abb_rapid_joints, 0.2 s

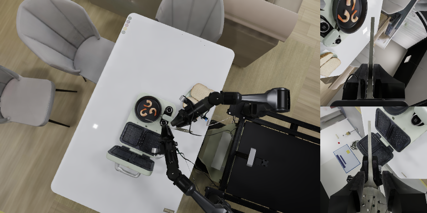R joints 21 93 -74 74 37 31, 401 -21 279, 49 78 -39, -59 -3 -81, 32. L joints -16 103 -77 -86 38 -19, 439 13 259, 51 -79 -34, 57 1 82, 8. Camera 465 22 1137, 5 -11 -99, -92 -39 0
T_ROB_R: MoveAbsJ [20.6,92.9,-73.8,74.2,37.2,31.4], vmax, fine, tool0;
T_ROB_R: g_MoveTo 31.7;
T_ROB_L: MoveAbsJ [-15.6,102.7,-77.4,-86.2,37.6,-19.2], vmax, fine, tool0;
T_ROB_L: g_MoveTo 7.6;

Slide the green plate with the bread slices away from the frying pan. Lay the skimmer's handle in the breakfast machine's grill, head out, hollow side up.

T_ROB_R: MoveAbsJ [21.4,94.6,-75.5,75.8,35.8,29.9], vmax, fine, tool0;
T_ROB_R: g_MoveTo 31.1;
T_ROB_L: g_MoveTo 0.0;
